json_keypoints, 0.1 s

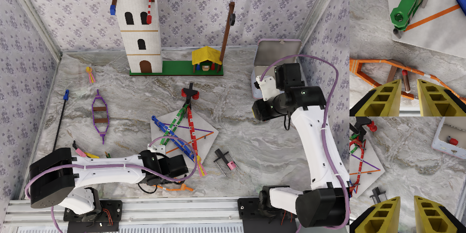R 275 -277 216, 40 11 -91, 29 -96 0, 18. L 117 70 42, 28 -2 -96, 4 -100 3, 20. Camera -152 2 953, 49 1 -87, -1 -100 -2
{"right": {"points": [227.1, -291.3, 325.3, 269.6, -259.3, 216.1, 280.5, -295.6, 216.3]}, "left": {"points": [82.6, 72.7, 157.0, 117.4, 50.0, 42.6, 115.8, 90.4, 41.2]}}

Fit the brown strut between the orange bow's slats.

{"right": {"points": [227.2, -291.3, 325.3, 269.7, -259.3, 216.1, 280.5, -295.4, 216.3]}, "left": {"points": [78.8, 72.6, 150.1, 111.9, 55.7, 34.3, 107.4, 95.2, 34.0]}}
